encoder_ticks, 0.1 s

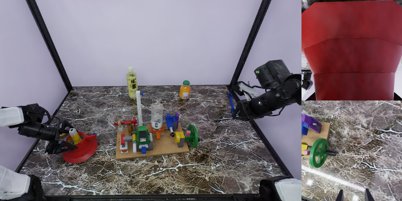R joints 14 62 68 -68 -6 -2, 237 -331 223, 42 21 -88, 27 -96 -10, 26. L joints 14 81 43 -49 45 -93, 238 335 80, 20 -68 -70, 96 30 -2, 88. Camera -171 -6 653, 76 1 -65, 0 -100 -1
2204,2755,2824,1269,1976,2025,26,2213,2969,2533,1485,2560,985,88

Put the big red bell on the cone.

2204,2755,2824,1269,1976,2025,27,2212,2977,2506,1518,2574,999,76
